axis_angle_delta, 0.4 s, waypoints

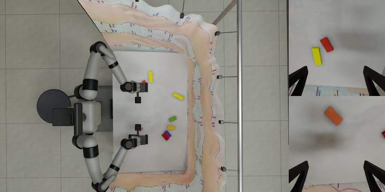R 315 -176 182, 3 0 -100, 100 -1 3, 89. L 315 188 185, 4 1 -100, -100 -1 -4, 89. Camera 373 119 1991, -1 1 -100, 100 0 -1

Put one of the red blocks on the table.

right position: -0.2 0.1 -0.2
left position: 1.1 0.7 -2.1; rotation: 0.00 -0.01 -1.00 11.5
